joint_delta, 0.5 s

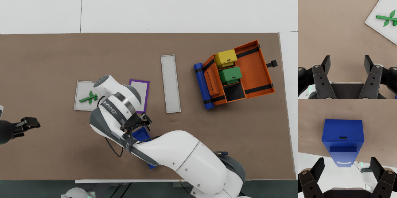R joints 33 56 19 -49 -2 61 21, 378 34 78, -60 -35 -72, 51 -86 0, 87. L joints -9 -27 8 -132 3 106 -28, 416 438 263, 1 0 -100, 47 -88 0, 64. Camera 450 -11 870, 12 1 -99, -1 -100 -1

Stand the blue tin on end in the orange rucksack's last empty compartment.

R519575498610505456516501 L500500500500500500500501
